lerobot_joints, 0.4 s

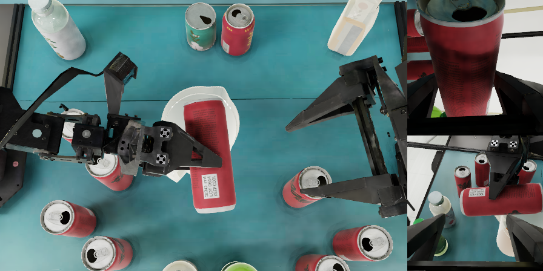R joints 11 -30 21 0 39 0, -67 -96 390, -14 86 -50, 99 17 0, 64. L joints -5 -12 40 3 -16 -84, -44 4 278, -9 -97 -21, -16 -20 97, 54. Camera -165 6 807, 28 1 -96, 0 -100 -1
{"right_j1.pos": 11.1, "right_j2.pos": -30.3, "right_j3.pos": 20.7, "right_j4.pos": -0.3, "right_j5.pos": 39.4, "right_j6.pos": 0.3, "right_grip.pos": 99, "left_j1.pos": -4.9, "left_j2.pos": -12.3, "left_j3.pos": 39.8, "left_j4.pos": 2.6, "left_j5.pos": -15.6, "left_j6.pos": -84.0, "left_grip.pos": 84}

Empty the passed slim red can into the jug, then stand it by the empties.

{"right_j1.pos": 11.1, "right_j2.pos": -30.3, "right_j3.pos": 20.7, "right_j4.pos": -0.3, "right_j5.pos": 39.4, "right_j6.pos": 0.3, "right_grip.pos": 100, "left_j1.pos": -2.2, "left_j2.pos": -14.8, "left_j3.pos": 40.5, "left_j4.pos": 1.3, "left_j5.pos": -13.8, "left_j6.pos": -47.4, "left_grip.pos": 66}
